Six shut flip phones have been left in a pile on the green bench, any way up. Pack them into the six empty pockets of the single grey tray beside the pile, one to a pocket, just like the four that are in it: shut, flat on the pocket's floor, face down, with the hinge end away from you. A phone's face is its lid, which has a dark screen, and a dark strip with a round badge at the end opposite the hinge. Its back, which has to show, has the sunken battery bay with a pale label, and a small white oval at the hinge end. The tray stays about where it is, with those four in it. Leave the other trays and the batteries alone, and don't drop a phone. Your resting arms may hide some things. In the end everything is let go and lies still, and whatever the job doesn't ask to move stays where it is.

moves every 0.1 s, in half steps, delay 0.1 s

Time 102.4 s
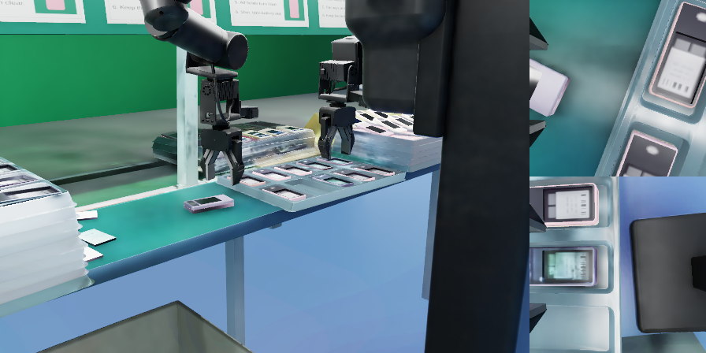C515 R546576579500600500422500437065e609504635 L474584546500600501583501444066e455482487

L488496489499516501500
L488498489499522499500
L488498489497520500500
L490498493499510501500
L493498499500512500500
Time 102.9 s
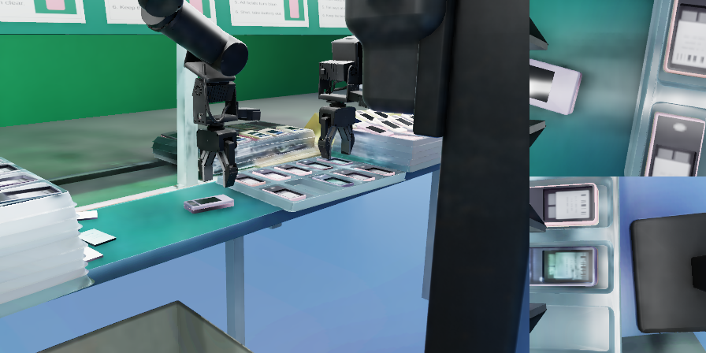C515 R546576579500600500422500437065e609504635 L472584543500600499572499431066e454477485

L493498496499520499500
L491498492499520499500
L490498493500524500500
L490498493497530500500
L493498496497518500500
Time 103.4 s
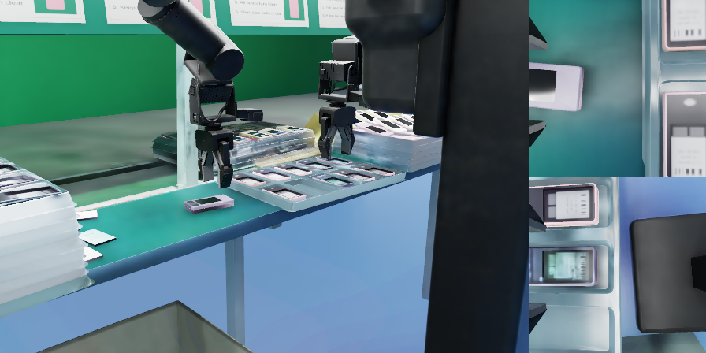C515 R546576579500600500422500437065e609504635 L471584541502600498557497418066e454473485

L493498502
L496498502
L496498502
L497498503
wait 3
L499514501501498501500
L500528500503498503500
L503534494503498503500
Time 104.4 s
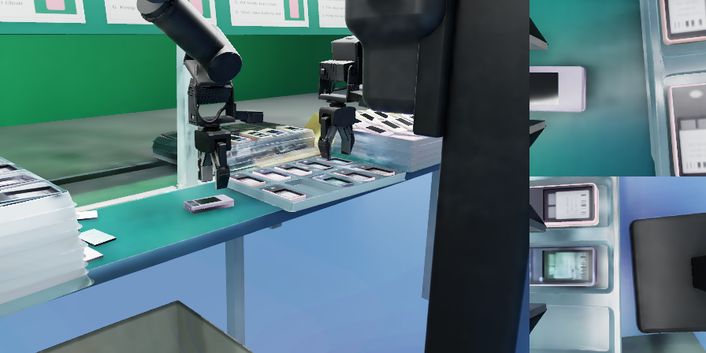C515 R546576579500600500422500437065e609504635 L470586542500600499554499416066e454472485

L504530496
L504520496
L504516498
L503516500
L503514500
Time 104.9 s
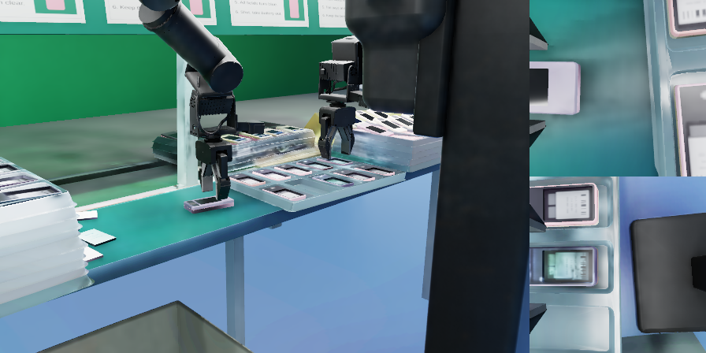C515 R546576579500600500422500437065e609504635 L470591541499600500554500416066e454475487

L503508500
L503508500
L503510500
L503510500
L503510500
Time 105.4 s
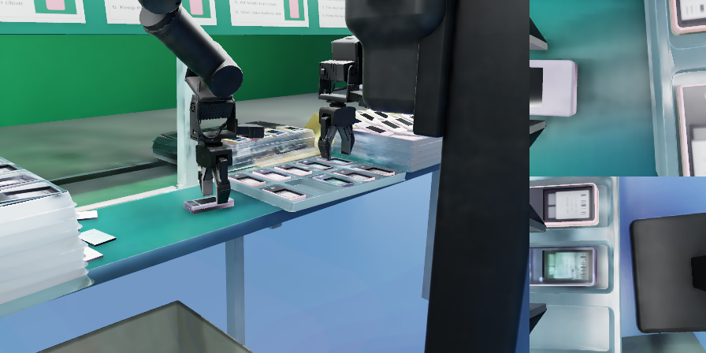C515 R546576579500600500422500437065e609504635 L470593541499600500554500416066e454477488

L503510500e503512494
L501506499e501510493
L501504496
hold
hold
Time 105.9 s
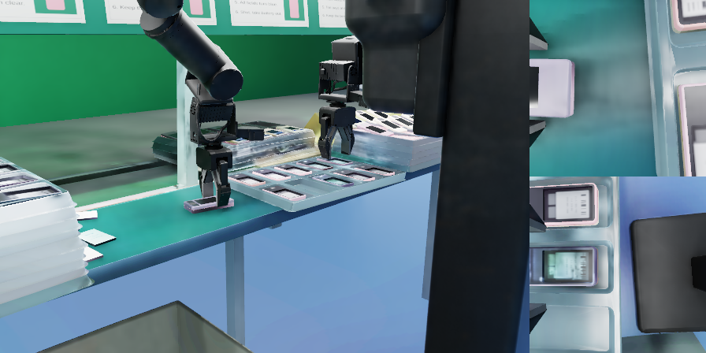C515 R546576579500600500422500437065e610504635 L470595541499600500554500416066e454478488

hold
R496494504494512506507 L503500497500498500472
R492490506489524512507 L504502496500498500472
R495490511486528512500 L504502496500500500481
R496490510485528510500 L503502497500500500487
R496490513483528509500 L504474498510498490486
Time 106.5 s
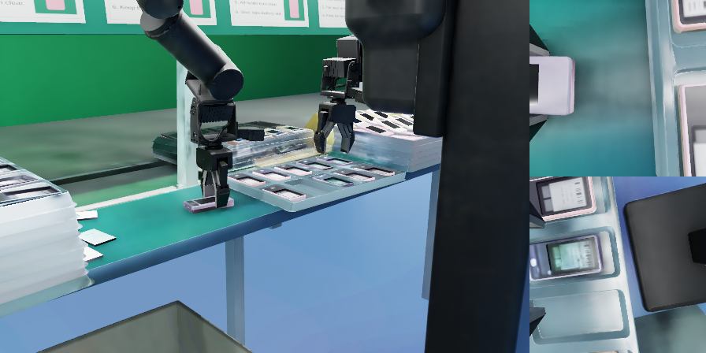C515 R544574580491599493414489451071e616503635 L470595541499600500555501416052e455478486

R497490511482528510500 L504446498519494480486
R497492511486526509500 L496428502519492480490
R499492510486522506500 L497426506518492481490
R499494507487518505500 L500436508517494485490
R497494511487520505500 L507438515517494485490
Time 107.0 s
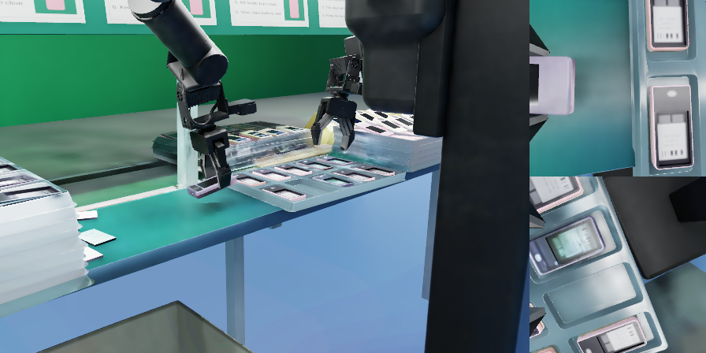C515 R542571582480596481407476473071e625501635 L473581541516598514558502419052e457472470

R496492507485520505500 L518434525517494483490
R499494510489516503500 L513446524514494486490
R499494510489518503500 L523456531515494484490e512502476
R496492510485522505500 L538456539516494480490
R497496509489516503500 L532470528512496484490
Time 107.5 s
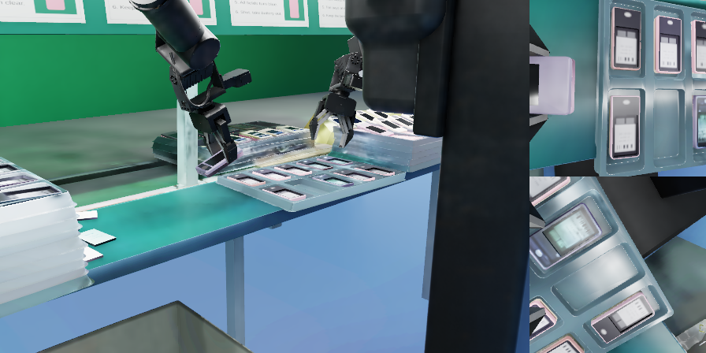C515 R540569583472592473405469493071e631500634 L478568547529591528563503423052e460470460

R499496510486516503500 L533480532514496486490
R495492509480522503500 L546480541518494478490
R499496513490516502500 L533488529511498486490
R499496510487516502500 L532492528510498484490
R495492509480522503500 L545486543518494476490
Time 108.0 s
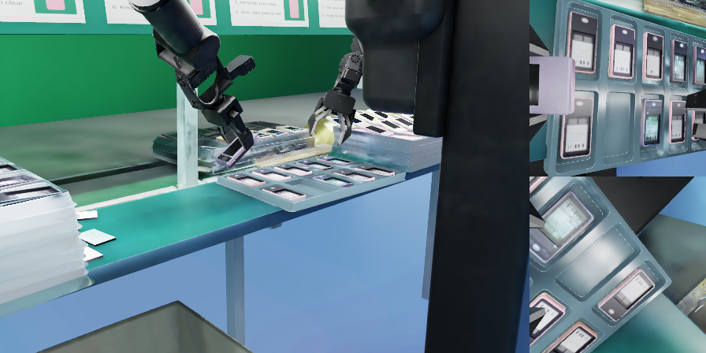C515 R539567585464587466407466512071e636498633 L487562556541582540567503425052e460471461

R493492516477524503500 L549488544518494473490
R495492514476524502500 L549492541516496474490
R495492514476522502500 L548492540518496473490
R493490513476522502500 L546492536516496471490e498536520
R495492514475522501500e520504488 L542496534516496471490e500542520
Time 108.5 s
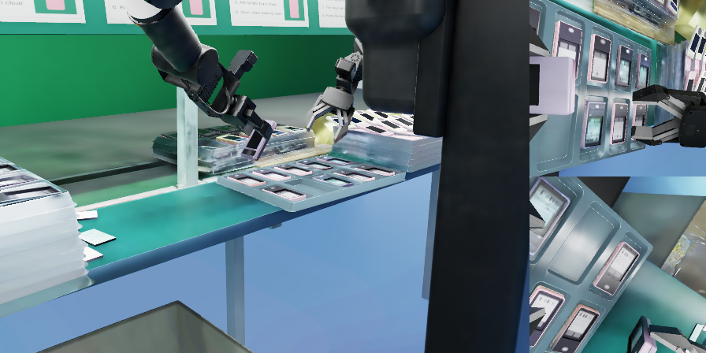C515 R536564586453577456413469538071e641496632 L499558567557562555570499429052e459476467

R493492513473520499500e517506488 L543496533516496471490
R492494512473520499500 L540498527515498470490
R490494513474520498500 L537494527516498471490
R492494512473520496500 L535498527516498471490
R490492510473518499500 L533496526515498470490
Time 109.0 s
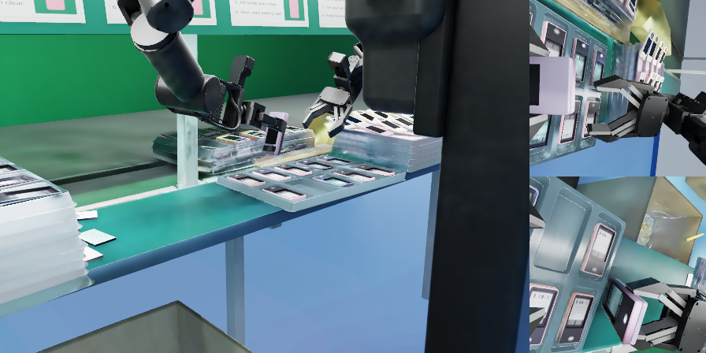C515 R533561588445565447422482560071e644497630 L508555576568535565571492430052e459486473

R490494510472516501500 L532498522515498470490
R489494509472516498500 L530498520516500471490
R486496506470516496500 L527500518516500471490
R484494502469514498500 L524500518515500470490
R486498500470514496500 L523500514515500470490e534566522
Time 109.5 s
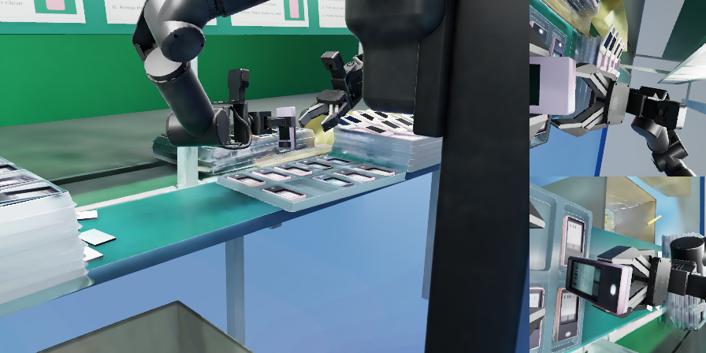C515 R530558590437550440432501573071e644500629 L514553582572506569569484429052e463499482

R486500498470514496500 L522500512516500471490e540566522
R484502493469512498500 L517500511515500470490
R486504492467510497500 L516500510515502470490
R487508488482506496500 L514500508516502471490
R486510486 L511502505515502473490
